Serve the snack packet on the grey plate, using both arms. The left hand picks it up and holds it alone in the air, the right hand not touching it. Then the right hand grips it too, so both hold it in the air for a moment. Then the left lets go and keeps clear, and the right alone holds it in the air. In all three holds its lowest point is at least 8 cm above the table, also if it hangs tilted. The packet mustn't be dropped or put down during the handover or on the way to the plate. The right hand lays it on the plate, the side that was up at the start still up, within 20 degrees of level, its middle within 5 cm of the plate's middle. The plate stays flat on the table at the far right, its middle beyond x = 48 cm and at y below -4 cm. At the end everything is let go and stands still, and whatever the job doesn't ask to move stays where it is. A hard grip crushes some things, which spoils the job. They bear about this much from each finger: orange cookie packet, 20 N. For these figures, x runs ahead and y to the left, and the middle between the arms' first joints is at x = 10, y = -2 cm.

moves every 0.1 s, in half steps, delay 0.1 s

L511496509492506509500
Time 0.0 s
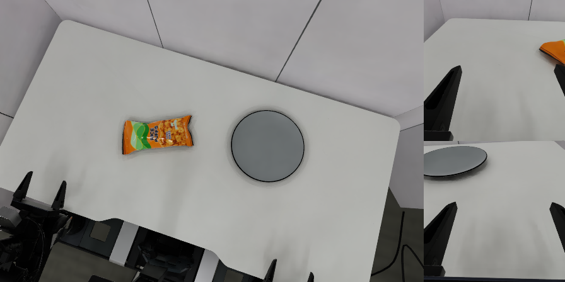C579 R557689204532506594594504467097 L392683259525499597597494475096

L522492518483510520500
L541490538472520531500
L549490552465524538500
L572498566460538541500
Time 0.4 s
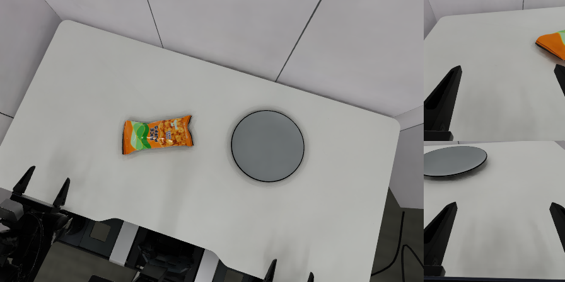C579 R557689204532506594594504467097 L396681262532512594594506467096

L586502577459546544500
L601512587458556542500
L617518592458566542500
L628532591459572537500
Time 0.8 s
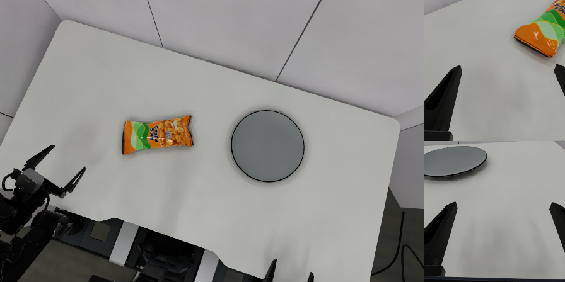C579 R557689204532506594594504467097 L410678273550536579579519441096

L638542590459578531500
L639554582461578524500
L636564572461576518500
L620572558464568513500
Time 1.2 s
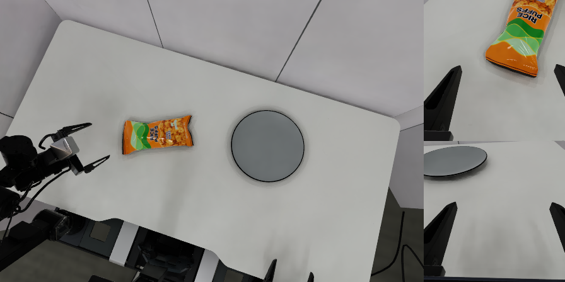C579 R557689204532506594594504467097 L429680284568555548546518413096

L602574547465558508500
L572568533470540505500
L546556522478524504500
L521534508489512503500
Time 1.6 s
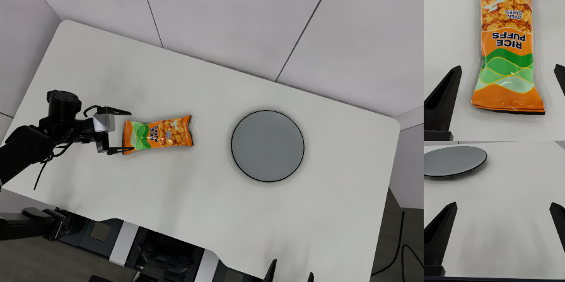C579 R557689204532506594594504467097 L446689292576563513514503401096

L511516503496506501500
L504506499
L504502499
L504502499
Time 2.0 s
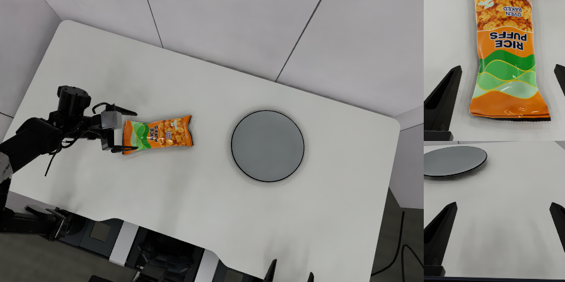C579 R557689204532506594594504467097 L447691293576564508511501401096

L504502499
hold
hold
hold
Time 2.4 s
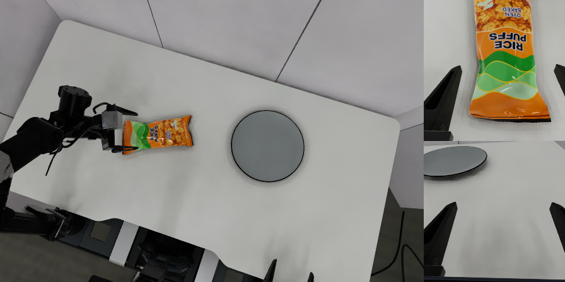C579 R557689204532506594594504467097 L448692292576564508510500400096

hold
L504514499
L508528498
L511554495498498501500
L515572493
L515574493
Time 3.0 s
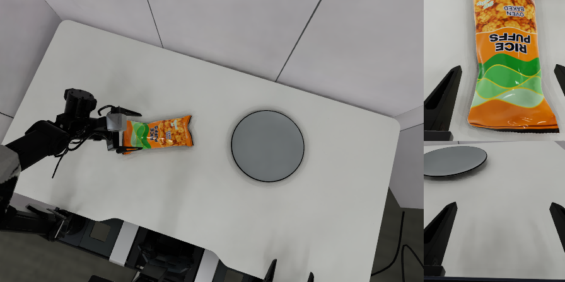C579 R557689204532506594594504467097 L450697293577563509510502401096

L513568496494500502500
L508548498494500502495
L503534497497498503495
L501516498498498501491
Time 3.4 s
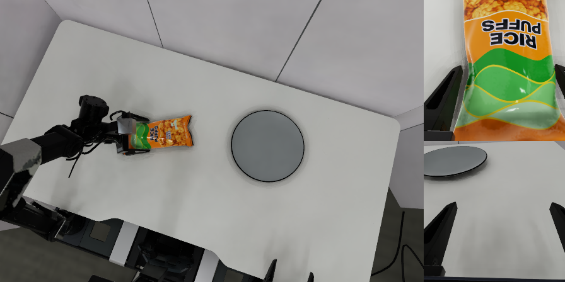C579 R557689204532506594594504467097 L452707293577564508510501400093

L501508496498500501491
L499504498498500501491
L498502499498498501491
L498500499498498501491
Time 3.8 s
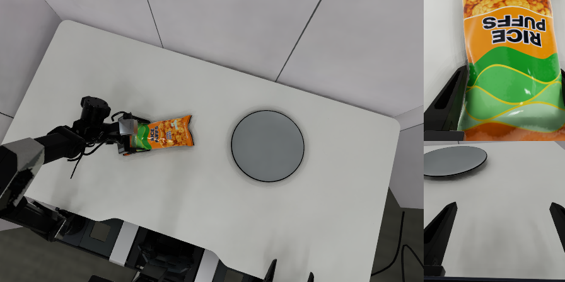C579 R557689204532506594594504467097 L453708293577563508510501400084

L498500499498500501491
L498498501498500501495
L498500499498498501495
L498502499499498502495
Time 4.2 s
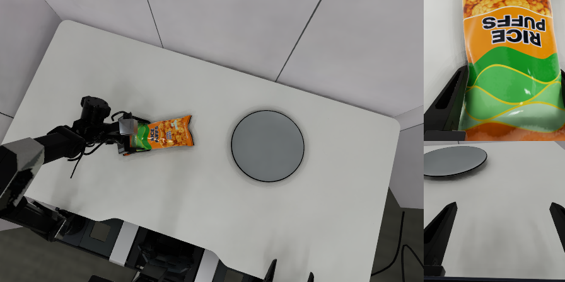C579 R557689204532506594594504467097 L453708292577564508510500400083

L498500501501500502506
R496492514491494498500 L500488500
R493486527480488496500 L499478498497502503500
R488472550471480492500 L510454493501508502500
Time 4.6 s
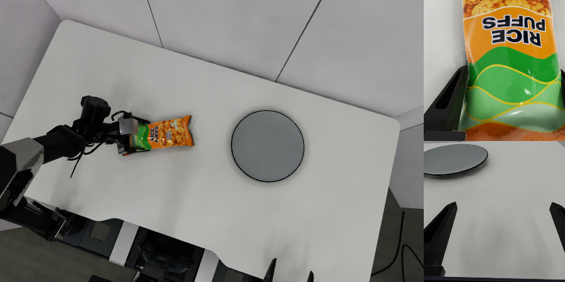C579 R557688205531509595595502469097 L453708292576565507510499400083

R482460564466472491500 L524430491504514499500
R475454585464466490500 L543414483507520496500
R465450600465456488500 L554412478507526494500
R452452612465448488500 L564420468505530494500
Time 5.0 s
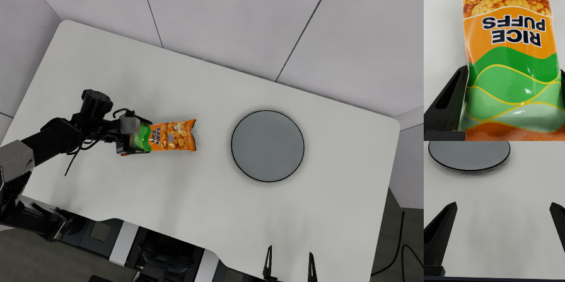C579 R552680218512528595599490491097 L457697289575566499500498400083

R451454615467450487500 L567430467503532495500
R437458611467444489500 L573442466503532497500
R428460607470442490500 L573452466501530498500
R419460599473442493500 L569460467501528498500
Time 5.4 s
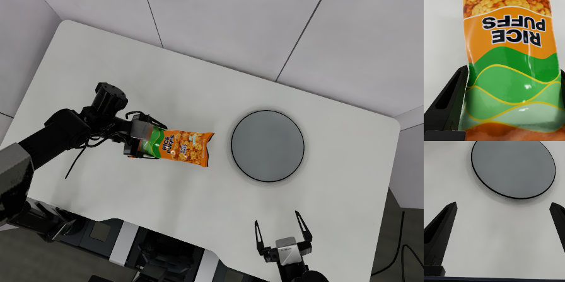C579 R541671239481548585593482531097 L469684282575565484480500402083

R414464595474442495500 L562466469501524498500
R407466586479442498500 L546480480499516498500
R403470581482444501500 L531488486500512500500
R402478571484448503500 L515496495500506500500
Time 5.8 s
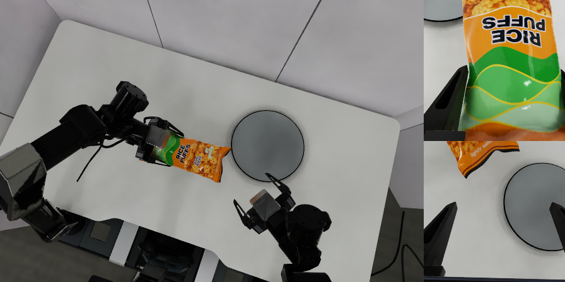C579 R521663257449562559569489571097 L479678276572564473466499406083

R403484567486450502500 L508496500
R410494554487456504500 L502498501
R418502546489462505500 L502496501
R436506530491472505500 L502496499
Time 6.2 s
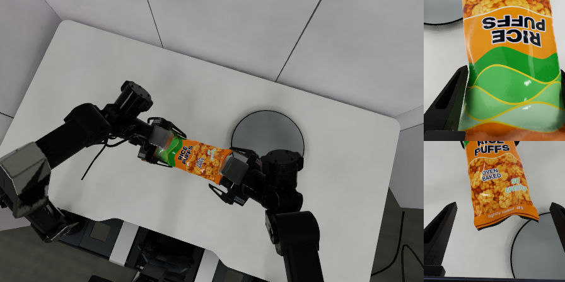C579 R506661266434565538547496588097 L480678276571565473465499406083

R452506521495480504500 L502496501
R474504510496490501500 L502496499
R489502503
hold
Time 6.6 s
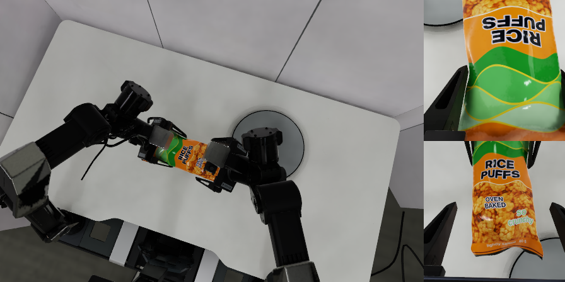C579 R498663270429565527537501593097 L480678276571564473465499406083

hold
hold
R487512506501498502500
R476524511501496504500
R472548512499496504500
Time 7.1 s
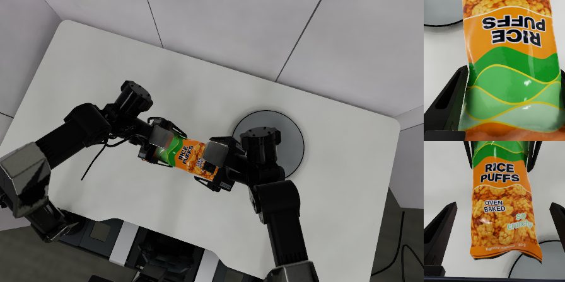C579 R496663271428564527536500593097 L480678276572564473465499406083

R474566510497496505500
R484566503
R493558498
R498538499498500501495
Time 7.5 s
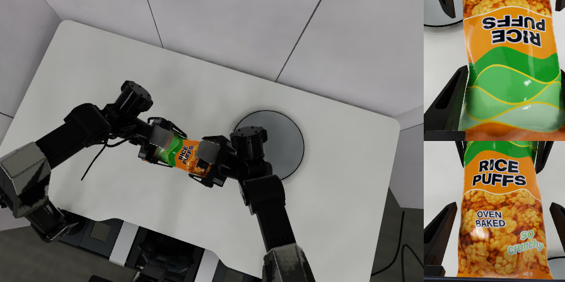C579 R492674273426563525534502594097 L480678276572564473465499406083

R499522496500500500495
R499506498500500500491
R499500498500500500491
R500500500500500500491
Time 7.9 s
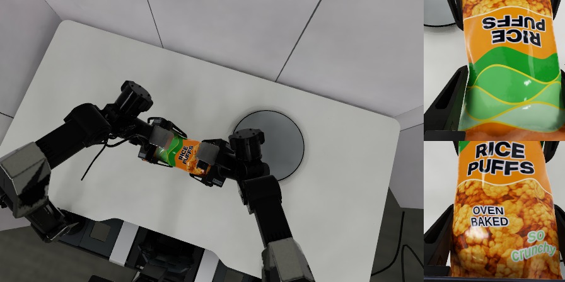C579 R492679273426563525534502594089 L480678276572564473465500406083

R500500500500500500491
R499500498500500500491
R499500498500500500495
R500500500500500500495
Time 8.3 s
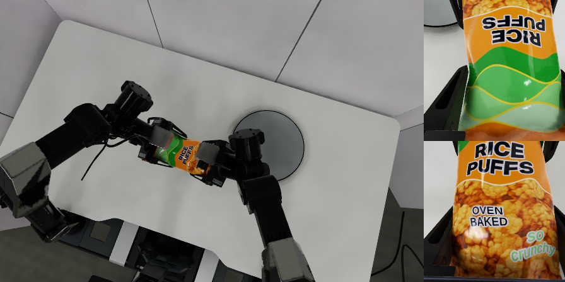C579 R492679273426563525534502594085 L480678276572564472465499407083

R500498500500500500495
R500498500500500500506
hold
hold
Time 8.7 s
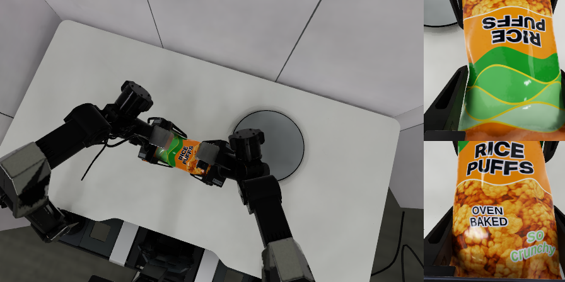C579 R492679273426563525534502594085 L480678276572564472465499407083

hold
L501500502500500500514
L501498502500500500513
L500500500501500502509
hold
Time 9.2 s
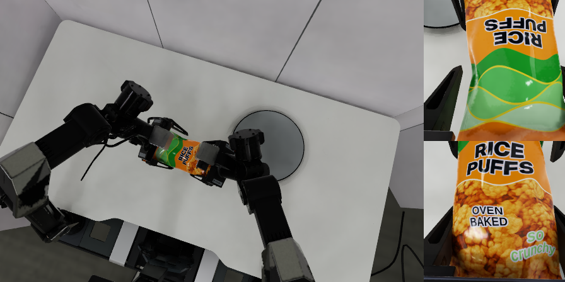C579 R492679272426563524534503594085 L481677276572564473464500407095

L498488501
L498474501498500501500
L490450503499500498500
L480434502501500496500
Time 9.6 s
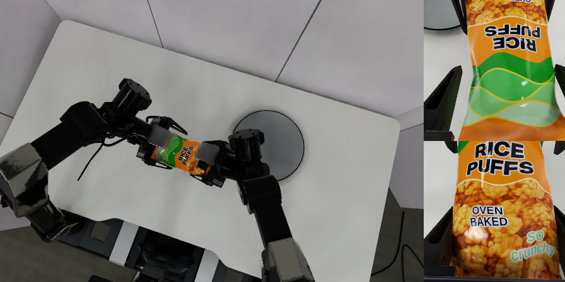C579 R492679272426563524534503594085 L480673275571564472464499407095

L458434506
L438444508502496499500
R518500503500506500500 L431460508
R537500506500514500500 L435470507501496502500
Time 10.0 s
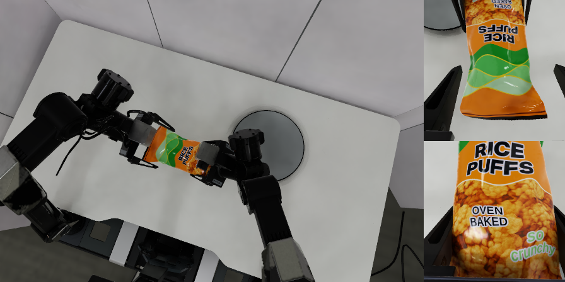C579 R492679272426563525534503594085 L472663275572564472464500407095

R581498513502530499500 L450484507
R614496518501542498500 L466490506500500500500
R642500520501552498500 L482496503
R649504522501556498500 L493498504
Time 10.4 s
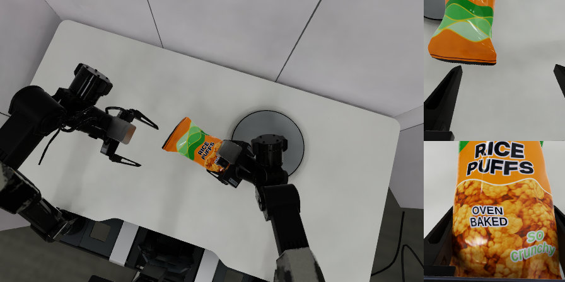C579 R508679275434564539553503585085 L464660276571564472464500407095

R648520520501556498500
R641530518501554498500
R621556514499548498500
R602572511498542499500
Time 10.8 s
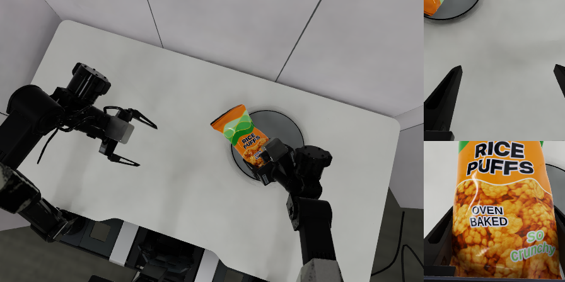C579 R535683280453564561580501560085 L463660276571564472464500407095

R566584503496528499500
R542586502496518499500
R520578498496510501500
R511564497498506501500
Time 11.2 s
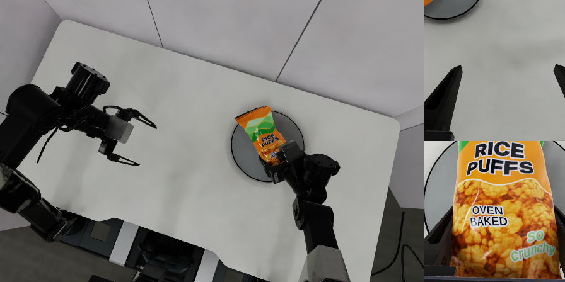C579 R547696281465564568589500545085 L463660276572564472464500407095

R506540498
R504524499
R504508501
R504506499
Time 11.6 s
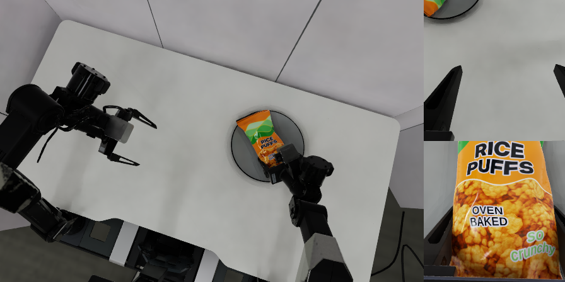C579 R547704281466565568590501544085 L463660276571564472464500407095

R504504499
R504502499
R504502501
R504502501
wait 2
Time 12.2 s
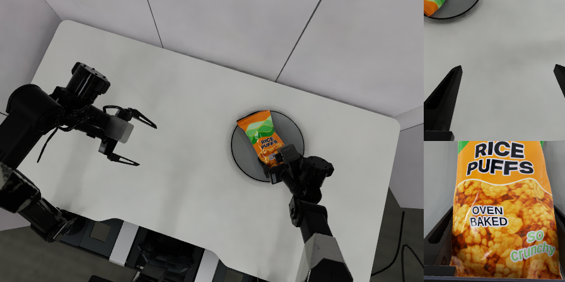C579 R548704281466565568590501544085 L463660276571564472464500407095

hold
R500502500500500500514
R500502500500500500512
R500502500500500500508
hold
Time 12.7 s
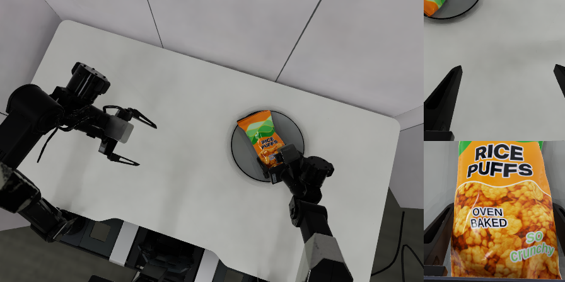C579 R548704281466564569590500544095 L463660276571564472464500407095

R501486498
R501470496
R508444485
R513420475
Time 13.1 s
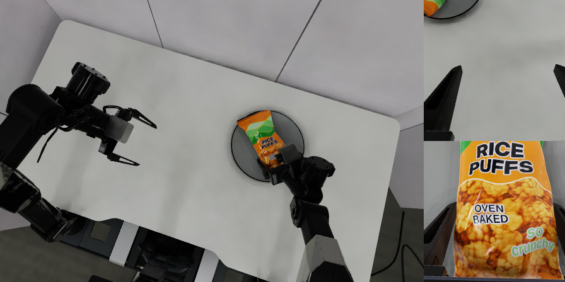C579 R548701280467566567590502543095 L463660276571564472464500407095

R517416466
R518422461
R514444471
R511460482
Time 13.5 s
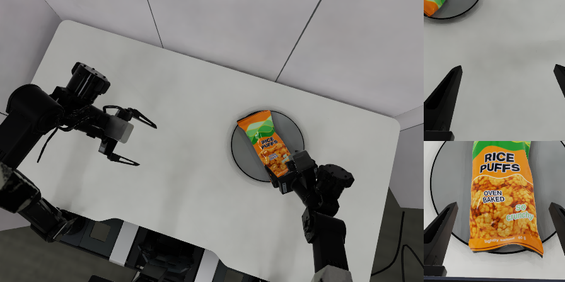C579 R551688274467566568590501543095 L463660276571564472464500407095

R504480493
R501494496
hold
hold
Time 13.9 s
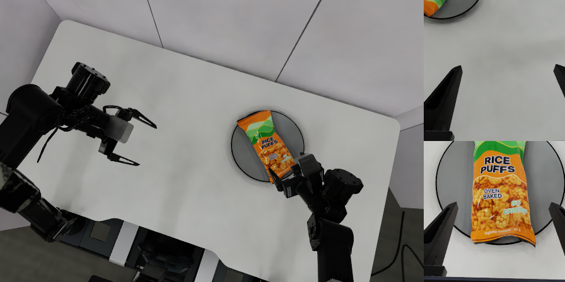C579 R552684272467565569590500543095 L463660276571564472464500407095

hold
hold
hold
hold
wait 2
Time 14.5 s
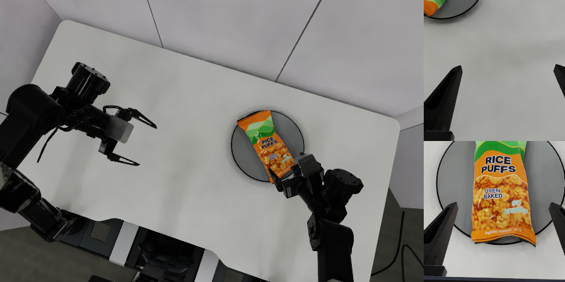C579 R552684272467565569590500543095 L463660276571564472464500407095

hold
hold
hold
hold
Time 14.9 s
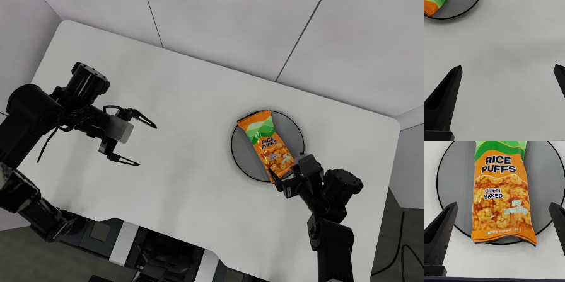C579 R552684272467565569590500543095 L463660276571564472464500407095

done
